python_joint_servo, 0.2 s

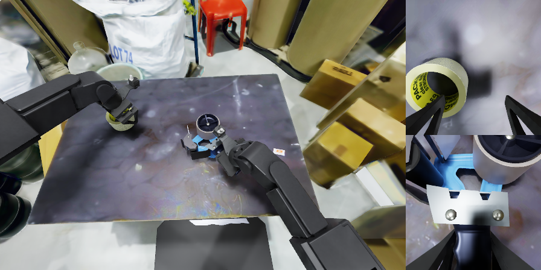R joints 4 7 23 -99 -7 16 63, 433 -40 49, 38 35 -86, 65 -76 -3, 40. L joints 47 -42 -67 68 58 -17 -63, 590 290 83, 10 -10 -99, -66 -75 1, 77. Torso joints 20. Base. Camera 212 24 613, 48 0 -88, -4 -100 -2
right.servo_j([0.070, 0.114, 0.403, -1.730, -0.119, 0.285, 1.091])
right.gripper.move(0.040)
left.servo_j([0.814, -0.734, -1.166, 1.189, 1.017, -0.295, -1.101])
left.gripper.move(0.077)
torso.move(0.020)
base.move(0.000, 0.000, 0.000)

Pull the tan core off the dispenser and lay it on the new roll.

right.servo_j([0.040, 0.164, 0.402, -1.729, -0.161, 0.342, 1.091])
right.gripper.move(0.000)
left.servo_j([0.827, -0.736, -1.163, 1.268, 1.027, -0.286, -1.133])
left.gripper.move(0.100)
